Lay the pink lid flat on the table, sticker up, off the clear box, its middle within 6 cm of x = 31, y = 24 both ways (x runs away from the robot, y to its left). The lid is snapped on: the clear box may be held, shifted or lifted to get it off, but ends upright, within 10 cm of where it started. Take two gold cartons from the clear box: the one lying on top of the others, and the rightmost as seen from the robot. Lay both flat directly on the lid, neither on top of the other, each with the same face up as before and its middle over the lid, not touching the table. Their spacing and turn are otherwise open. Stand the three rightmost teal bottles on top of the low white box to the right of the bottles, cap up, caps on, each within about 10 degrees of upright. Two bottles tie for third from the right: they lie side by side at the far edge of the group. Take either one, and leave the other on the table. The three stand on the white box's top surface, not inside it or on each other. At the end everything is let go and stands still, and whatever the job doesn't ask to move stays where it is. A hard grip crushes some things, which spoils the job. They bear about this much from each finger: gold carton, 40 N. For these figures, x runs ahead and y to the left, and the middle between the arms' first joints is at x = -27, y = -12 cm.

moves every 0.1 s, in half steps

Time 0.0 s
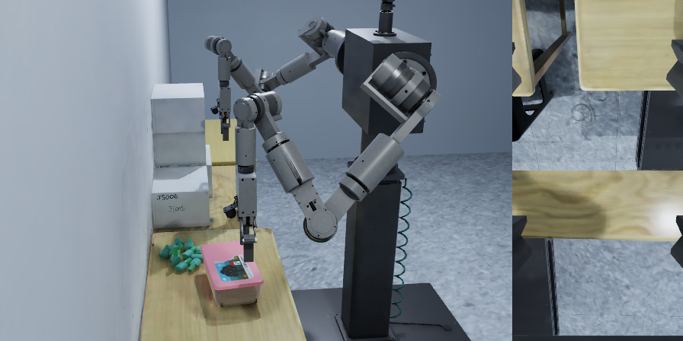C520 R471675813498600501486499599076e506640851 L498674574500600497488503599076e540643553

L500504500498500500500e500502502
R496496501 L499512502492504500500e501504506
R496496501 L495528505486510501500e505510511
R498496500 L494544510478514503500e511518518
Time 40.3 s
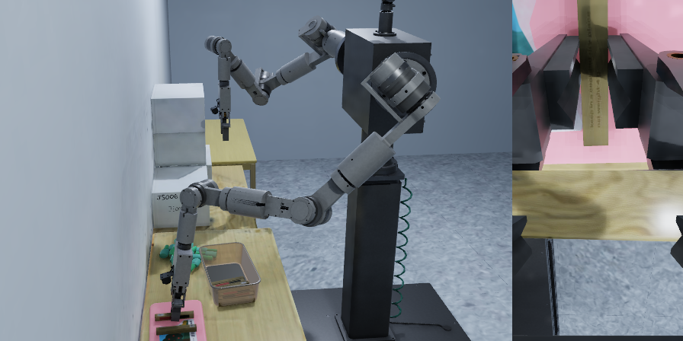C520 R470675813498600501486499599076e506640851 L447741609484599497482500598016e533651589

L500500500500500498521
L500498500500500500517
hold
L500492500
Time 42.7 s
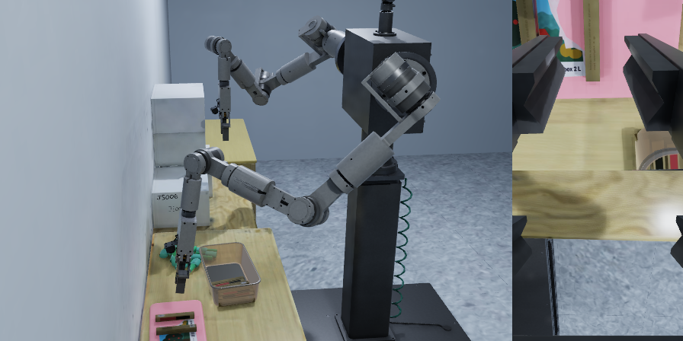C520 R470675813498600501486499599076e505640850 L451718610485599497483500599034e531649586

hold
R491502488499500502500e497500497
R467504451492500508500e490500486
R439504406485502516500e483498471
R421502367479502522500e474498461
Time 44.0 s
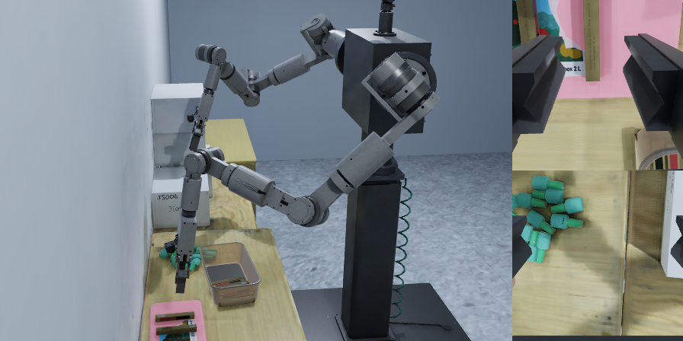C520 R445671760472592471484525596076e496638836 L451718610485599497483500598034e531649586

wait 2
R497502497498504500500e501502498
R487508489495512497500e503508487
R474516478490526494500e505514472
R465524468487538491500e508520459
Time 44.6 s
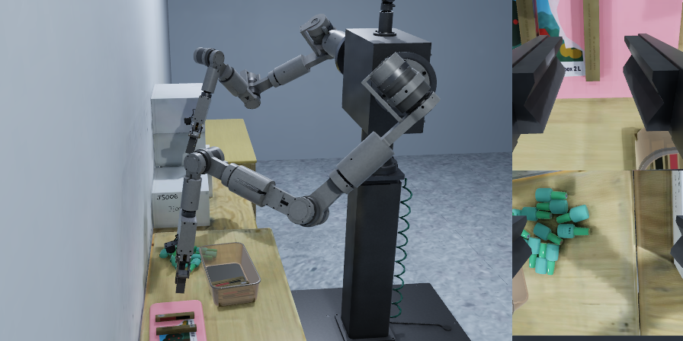C520 R441674757471591471499530595076e497640832 L451718610485599497483500598034e531649586

R459536461484548487500e512526448
R456548457482556486500e517530438
R458562455482560484500e524534430
R466576455483564480500e528532423
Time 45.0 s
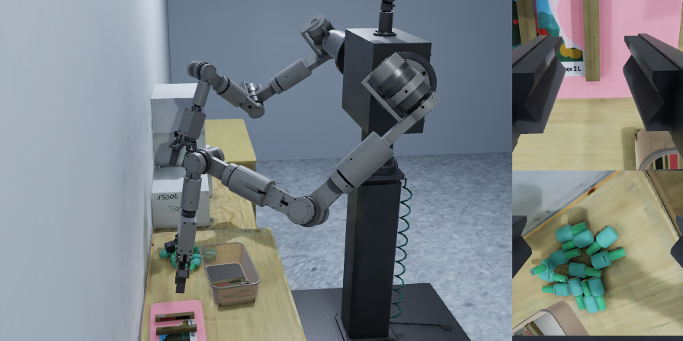C520 R432685748469591472543539582076e501646819 L451718610485599497483500598034e531649586

R477588458486568479500e533530419
R490598459490566478500e537530418
R505606462493562479500e544526419
R522610464495560481500e548524422
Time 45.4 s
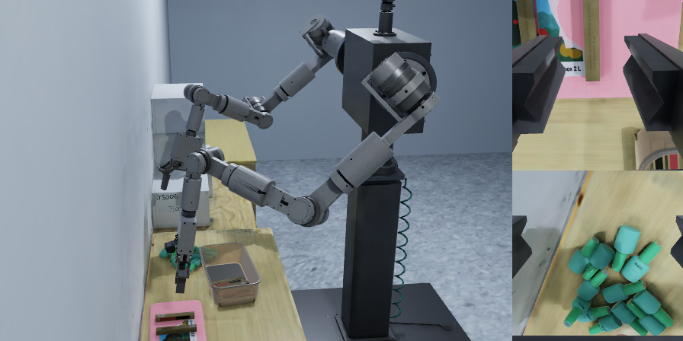C520 R430706741472594481582534547076e509652802 L451718610485599497483500598034e531649586

R536608464498556482500e549520426
R545602466500548484500e547514431
R552592468503540487500e544510437
R553578472503534489500e540508447
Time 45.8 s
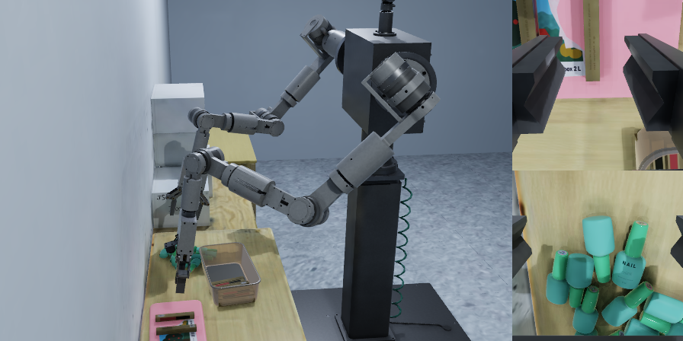C520 R439726734477597490596524515076e518655789 L451718610485599497483500598034e531649586

R548564478504526491500e532504457
R537546483502518493500e523502469
R522526488501510498500e514502482
R509510496e506500492
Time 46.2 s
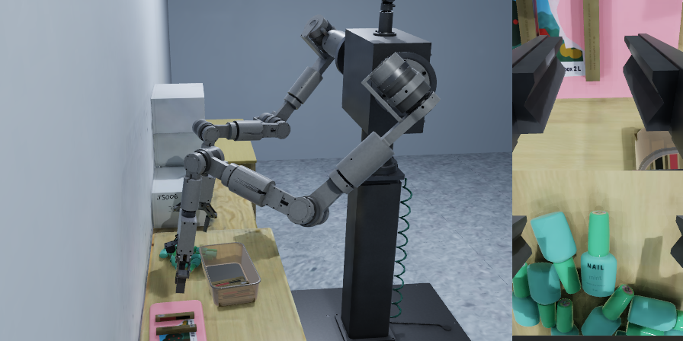C520 R445734731480598494598521504076e522655783 L451718610485599497483500598034e531649586

hold
hold
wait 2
R498502499501500498494
R497504497503500497494
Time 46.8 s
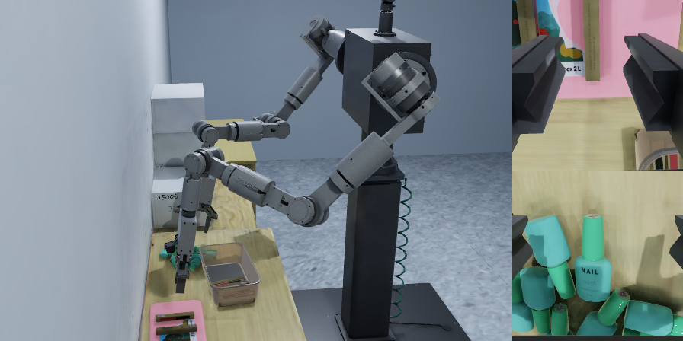C520 R446735731481598495598519504072e522655782 L451718610485599497483500598034e531649586

R497504495505500497487
R496506493505502495487
R496506491505502495487
R496506493505500495487
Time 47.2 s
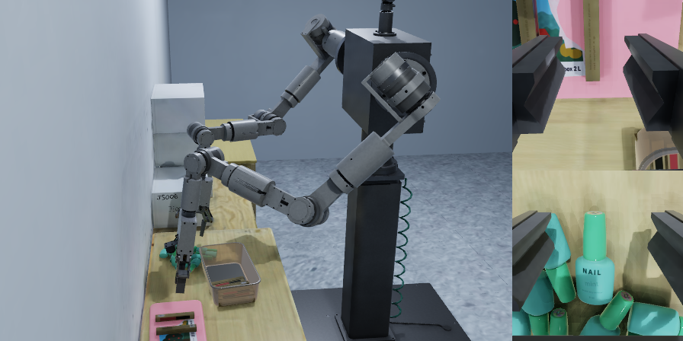C520 R445737730484599499599516503053e518650778 L451718610485599497483500598034e531649586

R496506491505500495487
R494506491505502497487
R494506491505502497487e470472487
R496506493505500495487e468468487
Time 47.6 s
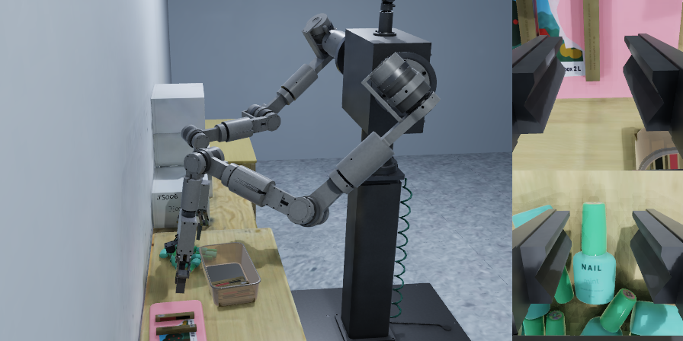C520 R445739728488599503599512503032e513645775 L451718610485599497483500598034e531649586

R494508493505500495487
R495510495503502497494
R495512497
R498514500
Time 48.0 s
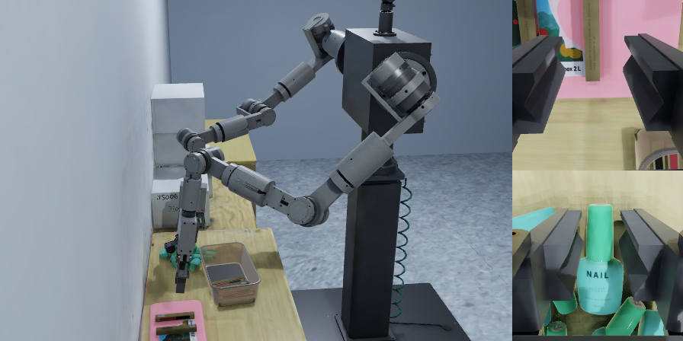C520 R444741728490599506599510503022e509640772 L451718610485599497483500598034e531649586

R498512500
R498510500
R498508500
R500506500
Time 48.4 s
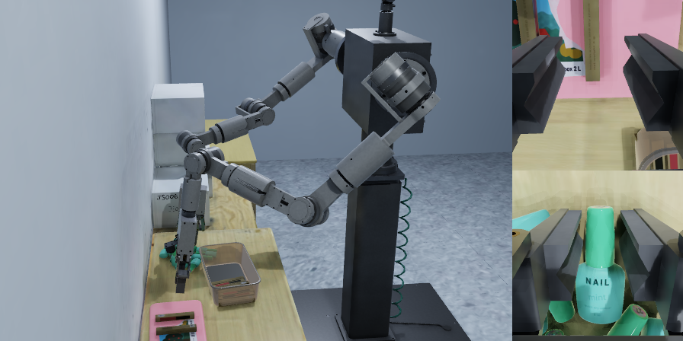C520 R444743728490599506599510503022e508639772 L451718610485599497483500598034e531649586

R500504498500500500494
R498504499500500500494
R498502499500500500494
R500502502500502500490
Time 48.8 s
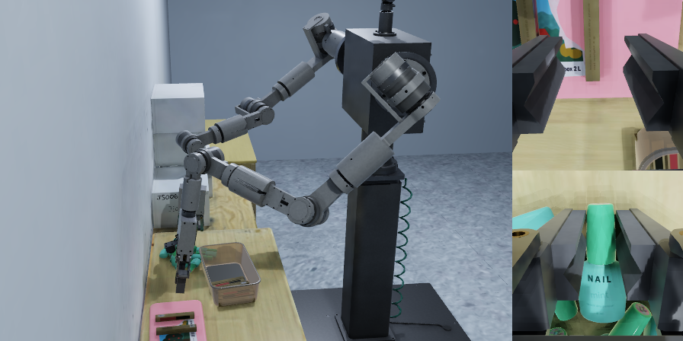C520 R443743728490599505599510503017e508639772 L451718610485599497483500598034e531649586

R502492500500502500494
R502490501500500500491
R500482500500500500494
R500476500500500500494
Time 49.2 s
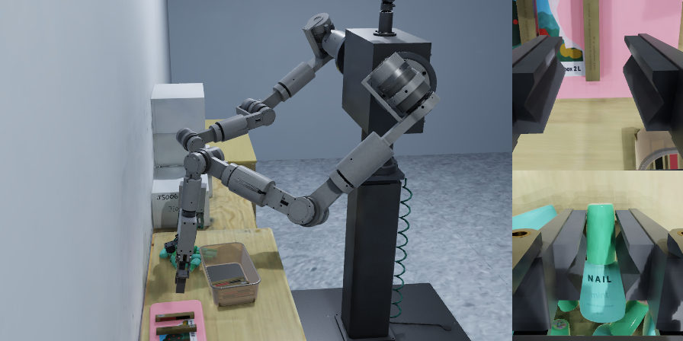C520 R443740728490599505599510502016e509640772 L451718610485599497483500598034e531649586

R501474504502498501494
R500476506504498501504
R499476511507498502500
R500476515509498504500
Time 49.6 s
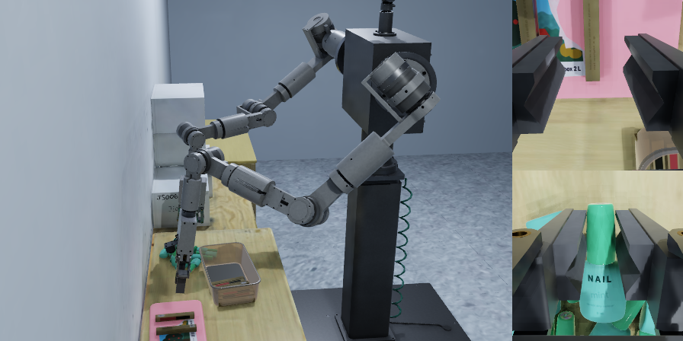C520 R443735730488599509599511504016e509641772 L451718610485599497483500598034e531649586

R500476516511496503500
R502476516513496503500
R502478516513496503500
R500476515512496505500
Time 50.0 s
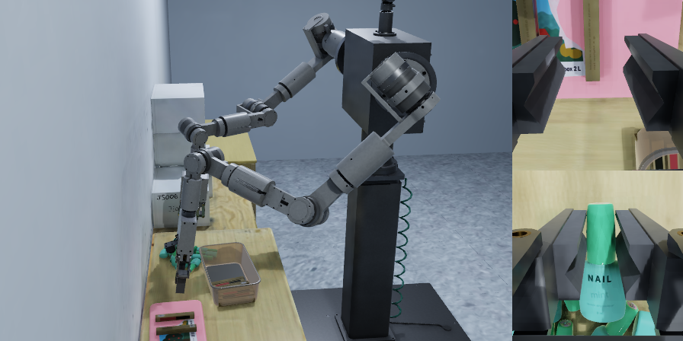C520 R443730733485597518599513508016e510640771 L451718610485599497483500598034e531649586

R498476515512496505500
R500476515511496503500
R500476516511496503500
R498474515512496505500
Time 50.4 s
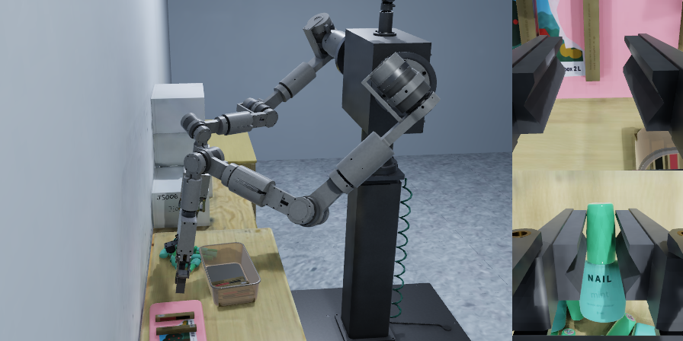C520 R443725737482595525598516512016e511640770 L451718610485599497483500598034e531649586

R500476515514496505500
R500476515513496503500
R500474515511496503500
R498476517512496505500
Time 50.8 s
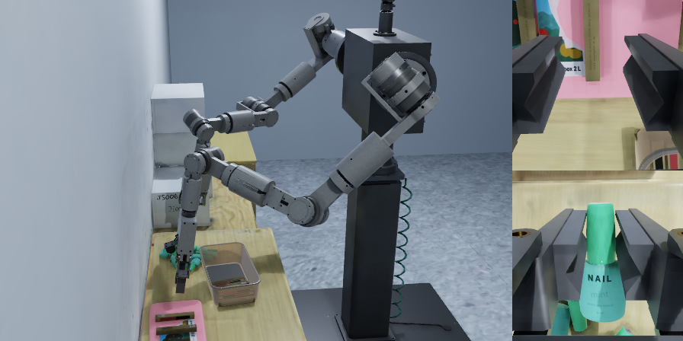C520 R443720740478592533597517516016e511640768 L451718610485599497483500598034e531649586

R498476517512496505500
R500476516511496503500
R500476516511496503500
R500476515513498503500
